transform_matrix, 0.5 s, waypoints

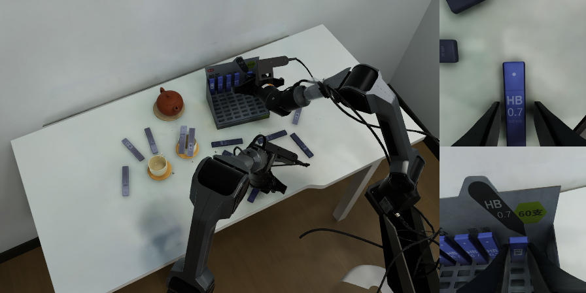R 521 -144 101, 88 -11 -46, -17 -98 -10, 17. L 207 -2 15, 11 -14 -98, -82 -57 -1, 31. Camera -250 365 1123, 48 -25 -84, -46 -89 0
right matrix: 0.442 -0.170 0.880 0.521 -0.166 -0.980 -0.106 -0.144 0.881 -0.100 -0.462 0.101; gripper: 0.017
left matrix: 0.561 -0.821 0.105 0.207 -0.809 -0.571 -0.142 -0.002 0.176 -0.005 -0.984 0.015; gripper: 0.031

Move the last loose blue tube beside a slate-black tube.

right matrix: 0.574 -0.087 0.814 0.541 -0.061 -0.996 -0.063 -0.135 0.817 -0.013 -0.577 0.092; gripper: 0.002
left matrix: 0.577 -0.798 0.173 0.212 -0.784 -0.601 -0.155 0.025 0.228 -0.046 -0.973 0.044
